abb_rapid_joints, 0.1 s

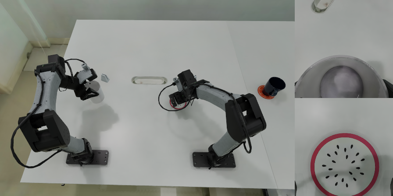R joints 25 93 56 -32 0 0, 319 -160 55, 32 15 -94, 42 -91 0, 98. L joints 16 82 73 -71 38 72, 289 282 199, 30 -56 -77, -87 -49 2, 80. Camera -165 7 899, 50 2 -87, 2 -100 0
T_ROB_R: MoveAbsJ [25.0,93.4,55.8,-31.7,-0.2,0.3], vmax, fine, tool0;
T_ROB_R: g_MoveTo 97.8;
T_ROB_L: MoveAbsJ [15.7,82.0,72.6,-70.7,38.5,72.3], vmax, fine, tool0;
T_ROB_L: g_MoveTo 80.2;

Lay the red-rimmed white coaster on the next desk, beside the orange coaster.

T_ROB_R: MoveAbsJ [24.7,100.7,60.1,-28.9,-0.4,0.0], vmax, fine, tool0;
T_ROB_R: g_MoveTo 98.2;
T_ROB_L: g_MoveTo 73.1;
